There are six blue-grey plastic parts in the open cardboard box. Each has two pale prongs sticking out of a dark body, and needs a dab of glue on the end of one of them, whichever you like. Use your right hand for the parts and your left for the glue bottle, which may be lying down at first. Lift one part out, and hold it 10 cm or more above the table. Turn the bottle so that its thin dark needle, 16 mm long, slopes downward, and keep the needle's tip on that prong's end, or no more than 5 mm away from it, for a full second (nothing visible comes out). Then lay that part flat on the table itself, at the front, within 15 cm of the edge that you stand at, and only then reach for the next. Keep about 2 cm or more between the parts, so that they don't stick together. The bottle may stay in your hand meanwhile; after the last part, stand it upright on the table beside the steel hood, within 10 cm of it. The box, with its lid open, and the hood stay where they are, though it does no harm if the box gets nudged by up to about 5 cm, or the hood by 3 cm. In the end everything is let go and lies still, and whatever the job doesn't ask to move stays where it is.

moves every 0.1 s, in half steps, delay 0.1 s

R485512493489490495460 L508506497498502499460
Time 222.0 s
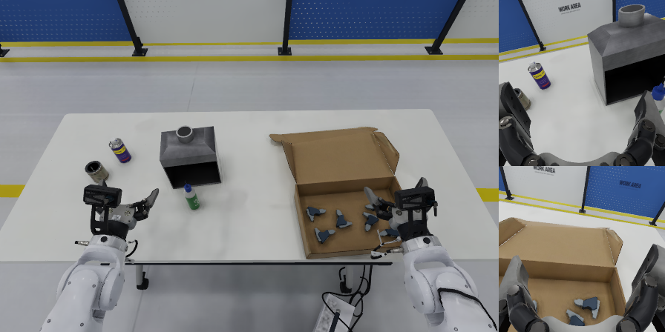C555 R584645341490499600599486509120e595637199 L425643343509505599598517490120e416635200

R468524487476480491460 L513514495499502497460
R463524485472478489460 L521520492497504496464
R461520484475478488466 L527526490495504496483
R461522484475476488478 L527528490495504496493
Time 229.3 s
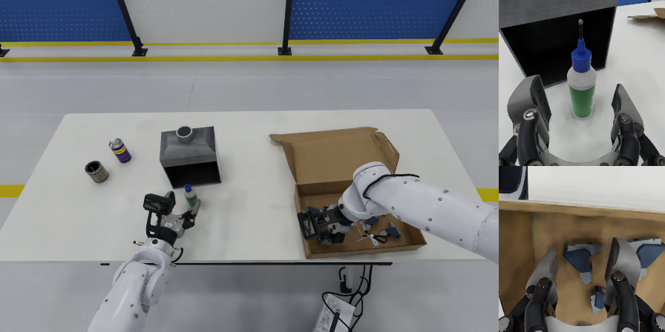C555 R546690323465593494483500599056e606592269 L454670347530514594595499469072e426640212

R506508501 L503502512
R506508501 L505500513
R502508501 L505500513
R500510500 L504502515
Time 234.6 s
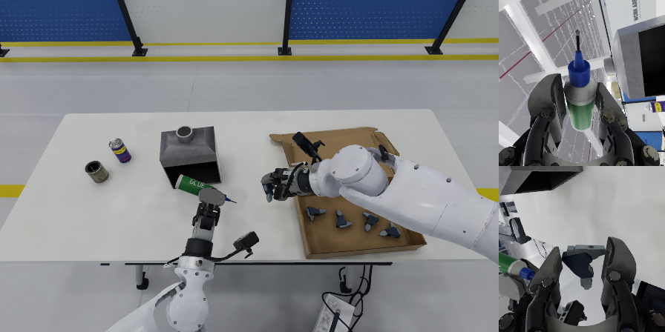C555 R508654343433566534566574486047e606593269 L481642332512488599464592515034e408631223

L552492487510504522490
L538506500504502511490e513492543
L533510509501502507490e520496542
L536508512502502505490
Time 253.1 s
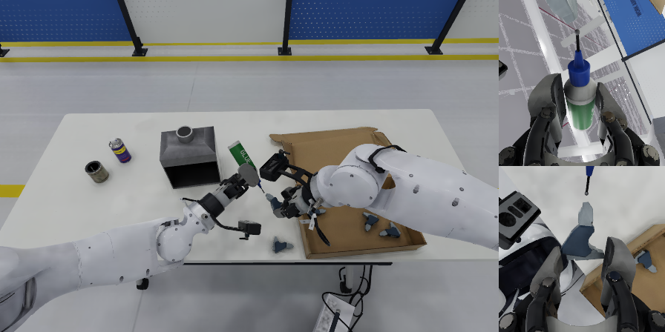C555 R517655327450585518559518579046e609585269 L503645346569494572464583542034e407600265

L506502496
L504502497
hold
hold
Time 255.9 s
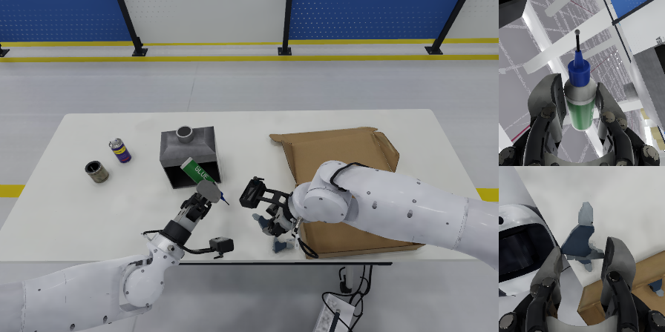C555 R510670322456589512543509590046e599589274 L478642335548489587456583535034e391597252

R477548478502484492490 L444506450501484498490
R487530485500490496490e481520502 L469506468499492497490
R488532488500490496490e482522501 L466504469500492500490
R484542486503488495490 L456498462503488499490
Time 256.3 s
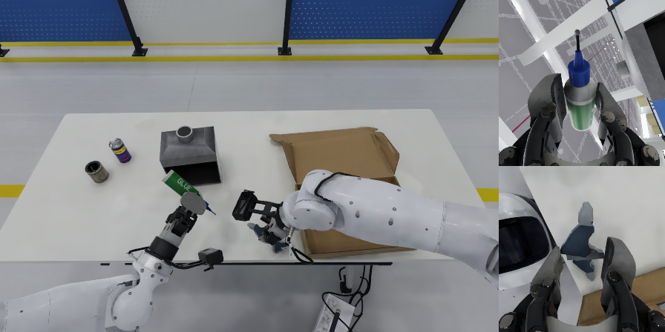C555 R507677319460591510536506593046e595592275 L469642328541488591454583532034e388596246

R482546483501486494490 L451506458500486500490
R489536486501490494490 L465506466500492500490
R491532491502492496490 L483502483
R489532490502492496490 L495500496
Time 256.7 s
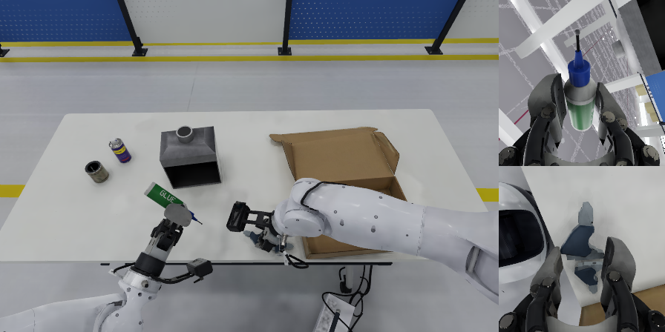C555 R504684317463592508528503596046e590595276 L462643321534487593452582530034e385595242

R492532489500494496490
R493526490499496497490
R496522494499496497490
R496520494
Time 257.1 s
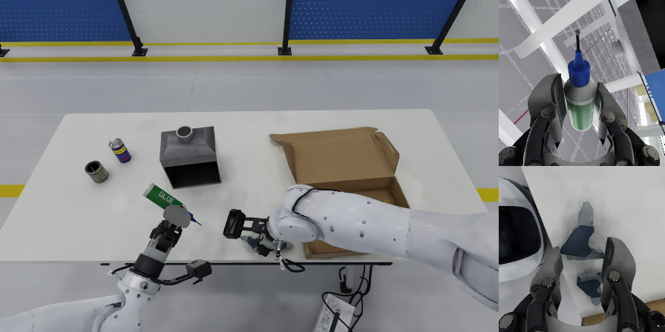C555 R502689316465593507525502597046e587597276 L461643321534487593452582530034e384595241

R494516493500496500490
R494518493501494498490
R494518493 Le502494510
R496512494 Le504494511
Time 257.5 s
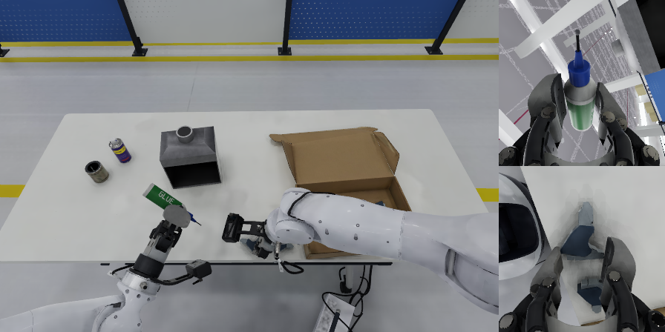C555 R502692316465594507522501598046e585598276 L461643321534487593452582529034e384595241

R500506496
hold
hold
hold
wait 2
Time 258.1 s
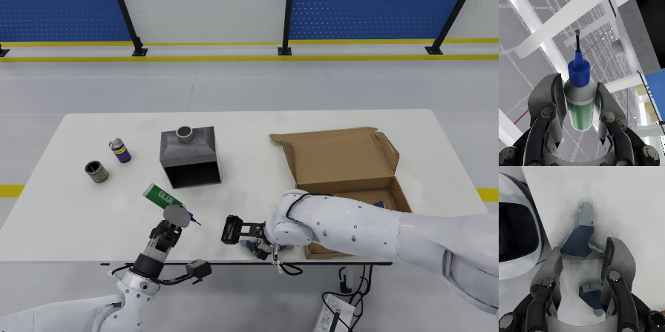C555 R501693315466594507522501598046e584599276 L461642321534487593452582530034e385594242

hold
hold
hold
R500500500500500500514
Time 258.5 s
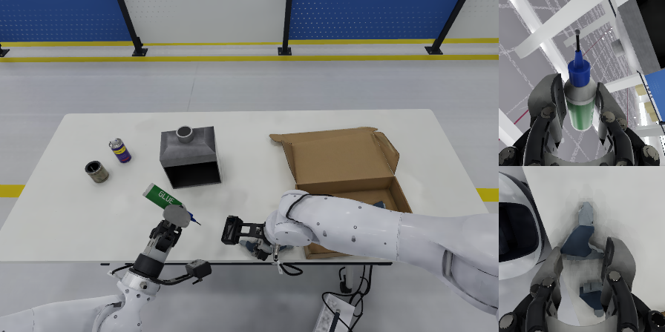C555 R501693315466594507522501598046e584599276 L461642321534487593452582530034e385594242

R500500500500500500510
R500500500500500500508
hold
hold
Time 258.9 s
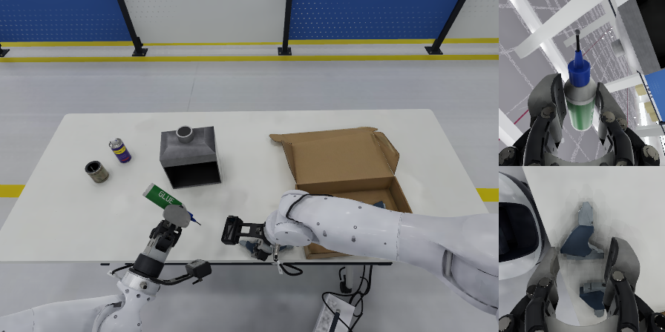C555 R501693315466594507522501598055e585598277 L461642321534487593452582530034e385594242

hold
R500478500500496500500
R500454500
R502432505500494500500
R501424507502492501500
R518422517502488501500
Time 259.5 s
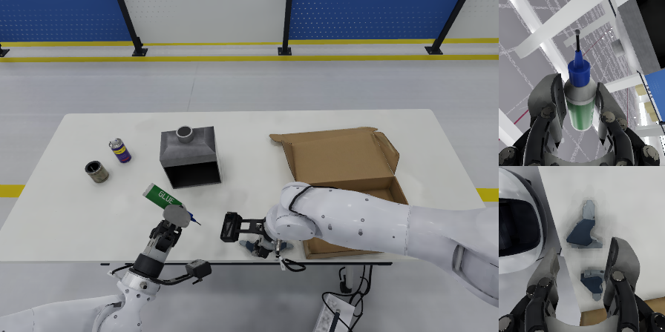C555 R501684314466594505518502598055e587594277 L461642321534487593452582530034e385594242

R537424526502484501500
R555450539503486499500
R560476541502486501500e528492491
R559492539500488500500e524502491
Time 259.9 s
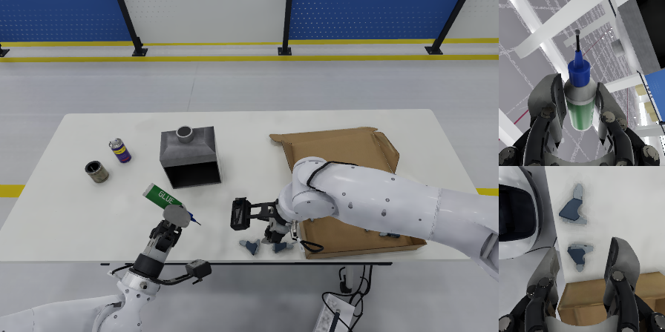C555 R509673319465594501506501600055e592587277 L461642321534487593452582530034e385594242

R560496541500490500500
R560496541500488500500
R564496543501488498500
R564498543503488499500
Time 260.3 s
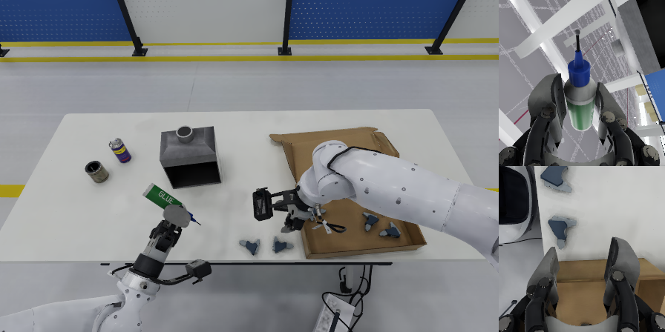C555 R520672326465594497495502600055e596587276 L461642321534487593452582530034e385594242

R564500543502488501500
R565500541500490500500
R561508539500488500500
R557518538500486500500
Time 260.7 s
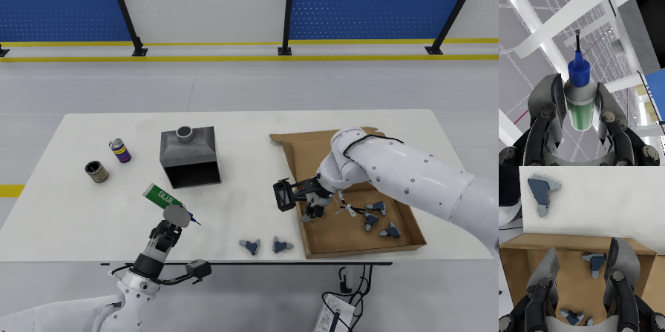C555 R532672333465593494484501599055e596586276 L461642321534487593452582530034e385594242

R557524533500488496500
R553516524502492492500
R539524516502496492500
R516530508502496496500
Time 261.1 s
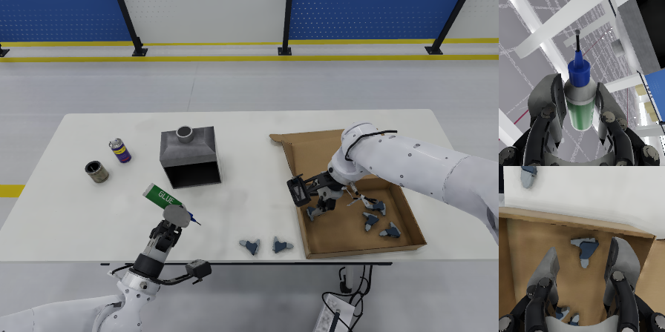C555 R540676339465593491477501597055e589578280 L461642321534487593452582529034e385594242

R507534503501494498500
R507528503
R505520503500498500500e475504506
R505516503e475498506
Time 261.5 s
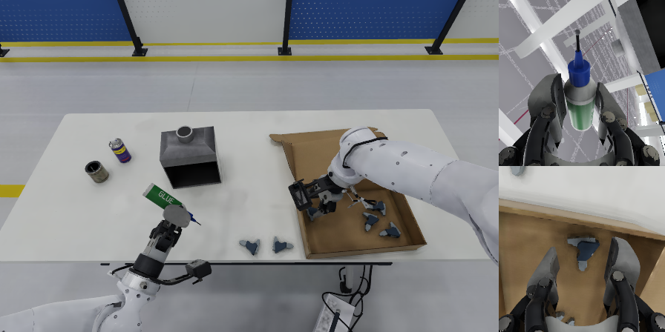C555 R541682339466594490474501596055e585581281 L461642321534487593452582529034e385594242

R511516505501496498500
R511514505
R505516503501498498500
R504512502e479502503
